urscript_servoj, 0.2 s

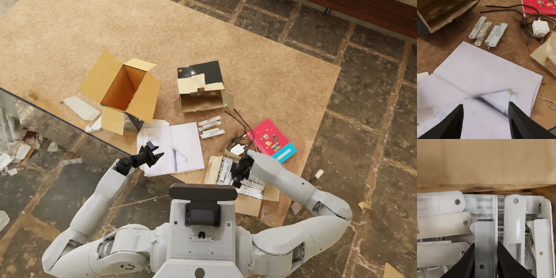R joints -30 -56 63 114 19 22 81, 338 -157 102, -32 20 -92, 32 94 10, 20. L joints -24 54 0 -121 35 26 26, 445 251 206, 56 -63 -53, -74 -67 2, 45. Camera 50 -6 1447, 36 0 -93, 5 -100 1
servoj([-0.5252, -0.9827, 1.1003, 1.9941, 0.3378, 0.3785, 1.4101]) # right
rq_move(198) # right
servoj([-0.4257, 0.9457, 0.0052, -2.1175, 0.6056, 0.4471, 0.4536]) # left
rq_move(128) # left

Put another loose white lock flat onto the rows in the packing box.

servoj([-0.5234, -0.9677, 1.1074, 1.9701, 0.3504, 0.3969, 1.3975]) # right
rq_move(254) # right
rq_move(127) # left
